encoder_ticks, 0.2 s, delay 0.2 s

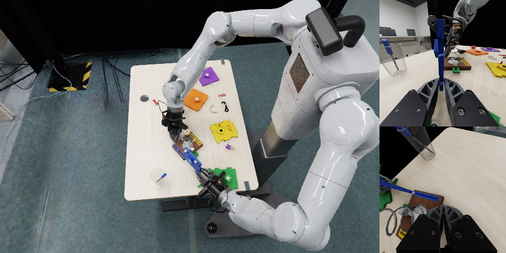R joints -22 -60 -27 -61 87 18 25, 457 -72 23, 11 56 -82, 73 -61 -32, 0. L joints 45 -42 29 -74 -55 -48 3, 362 101 34, 56 -78 -27, -81 -58 -2, 8. Camera 428 470 1071, -4 -50 -86, -100 9 0
1800,1360,1741,1354,3040,2254,2328,0,2556,1568,2373,1207,1425,1499,2086,8

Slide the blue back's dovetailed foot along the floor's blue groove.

1790,1347,1742,1372,3041,2251,2331,0,2594,1569,2308,1213,1440,1525,2062,0
